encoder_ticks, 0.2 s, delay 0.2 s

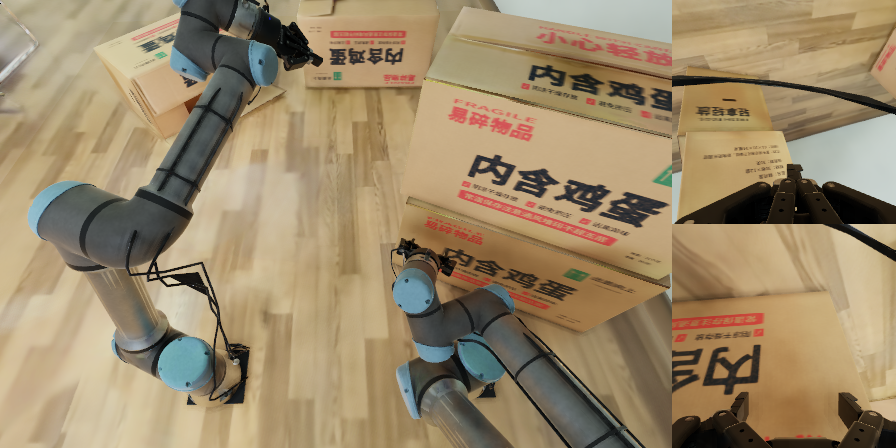R joints 111 -135 152 -145 -124 39, 274 -264 246, 68 -35 -65, 48 88 4, 88. L joints 66 -73 57 -111 -131 -299, 619 23 591, 15 -79 -59, 96 -3 28, 0. Camera -182 -19 1060, 56 1 -83, -2 -100 -2
3309,508,3779,402,632,2487,88,2794,1214,2698,782,555,-1356,0

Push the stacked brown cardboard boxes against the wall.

3244,562,3835,257,691,2384,87,2794,1214,2698,782,555,-1356,0
